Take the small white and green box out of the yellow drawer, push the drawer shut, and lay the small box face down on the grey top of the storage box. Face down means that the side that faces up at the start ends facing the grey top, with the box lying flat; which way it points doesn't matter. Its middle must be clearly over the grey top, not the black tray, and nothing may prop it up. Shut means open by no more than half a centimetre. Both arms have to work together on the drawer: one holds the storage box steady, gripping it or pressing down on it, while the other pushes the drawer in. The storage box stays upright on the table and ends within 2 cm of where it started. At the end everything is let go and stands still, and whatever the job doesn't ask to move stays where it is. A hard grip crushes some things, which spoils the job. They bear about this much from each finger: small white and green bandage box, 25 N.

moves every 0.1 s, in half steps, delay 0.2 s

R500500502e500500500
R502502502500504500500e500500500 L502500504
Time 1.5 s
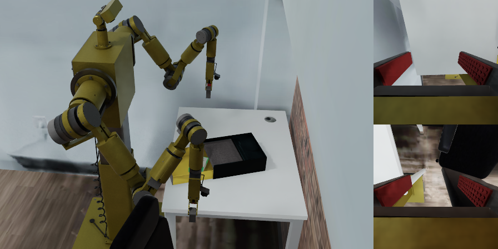C535 R510793530495600499492499400084e465762524 L532792744498600501490501400084e490762760

R505504508500508500500e500502504 L502500504
R508506515500512498500e501502506
R510508521500514498500e501502506
R513510525500516500500e503500508
R513512529500518500500e505500512
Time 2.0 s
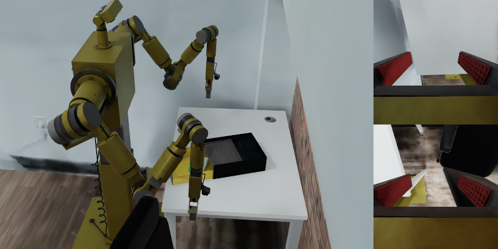C535 R511794534496600500486500401084e466762525 L532792744498600501490501400084e490762760

R514512535500520500500e503502514
R514514541500524500500e505502514
R517514545502526498500e504502516
R515514549502526498500e504502518
R516516553500528500500e506502519
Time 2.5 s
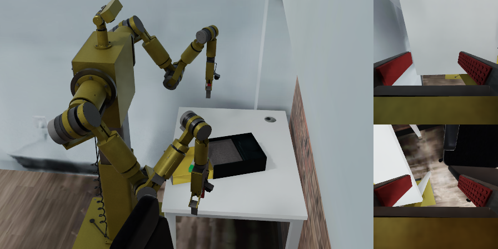C535 R514797542496600501469500405084e467763528 L532792744498600501490501400084e490762760

R516518555500530500500e506500519
R514518559502532500500e504502520
R510516561502532500500e504502522
R509516565502532500500e504502524
R509518567502534500500e504502524
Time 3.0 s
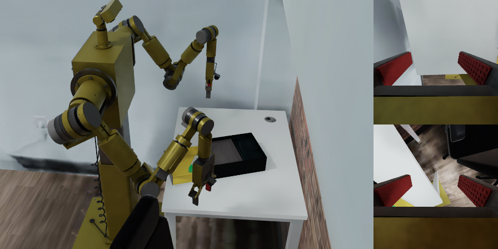C535 R519801560497600504441502419084e469763534 L532792744498600501490501400084e490762760

R507518568502534500500e504500524
R505516570502536500500e504500524
R503516572504536500500e505500526
R501516572504534502500e505500526
R499516570502534502500e505498526
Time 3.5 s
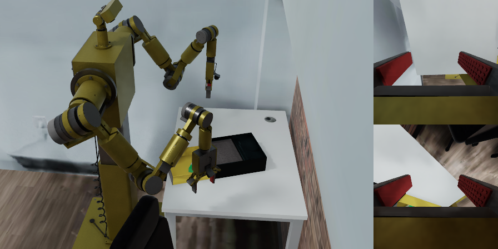C535 R521805579499600508417504444084e471763541 L532792744498600501490501400084e490762760

R497514571502534500500e505498526
R495512569504534500500e502500524
R495512567504532502500e502500524
R493512565504532502500e503498526
R490512563504532502500e500498524
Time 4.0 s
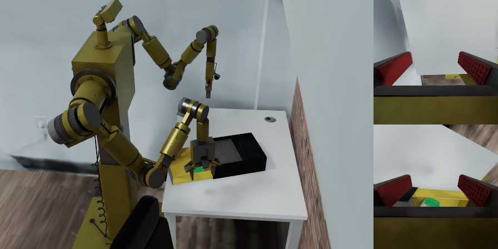C535 R520809599501599511403504475084e472762548 L532792744498600501490501400084e490762760

R490510561504530502500e502498522
R490510557504528502500e502498522
R489510553504526502500e500498520
R489508549504526502500e500498518
R489506545502524502500e502498518
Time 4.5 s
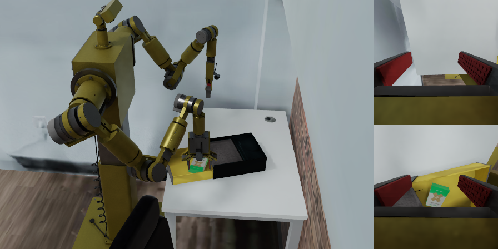C535 R517811615503599514400503502084e473761555 L532792744498600501490501400084e490762760

R488506539502522502500e502496516
R490506535504518502500e499500512
R493506531502516502500e499500510
R493504525502514500500e501498510
R494504519502512500500e499500506
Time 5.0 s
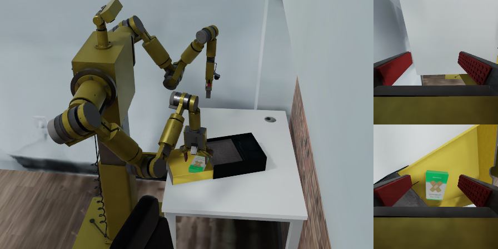C535 R514813628505598517403500525084e473760560 L532792744498600501490501400084e490762760

R497504512500508502500e499500506
R499502506e500500502
Re498502496
hold
hold
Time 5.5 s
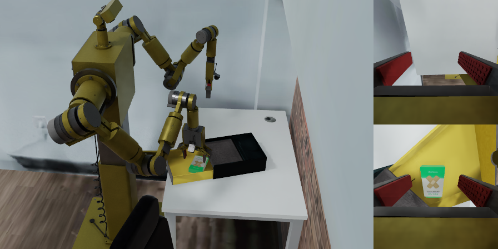C535 R512813632505598517405499531084e473760562 L532792744498600501490501400084e490762760

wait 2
R504522504e492510499
R511558513e480520504
R507562513e479520506
R500530504e488512501
R500506500
hold
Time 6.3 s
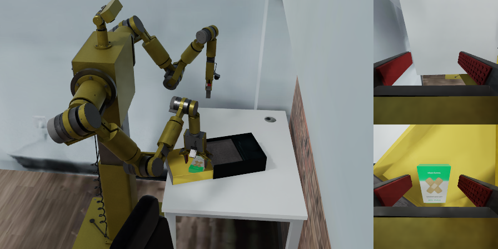C535 R514823635505598517405499532084e471762563 L532792744498600501490501400084e490762760

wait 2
R502504500500500500495
R504506500500500500495
R504504502500500500495
R502504502500500500495
R502506500
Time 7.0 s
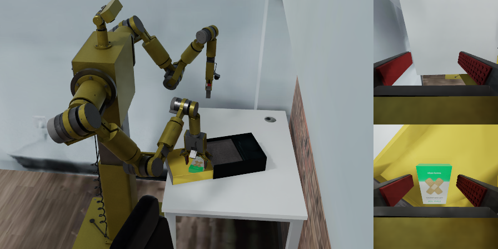C535 R514824635505598517405499532079e470763563 L532792744498600501490501400084e490762760

R502506500
R502504502
R502504502
R500504500e490508503
R500504500e490508503
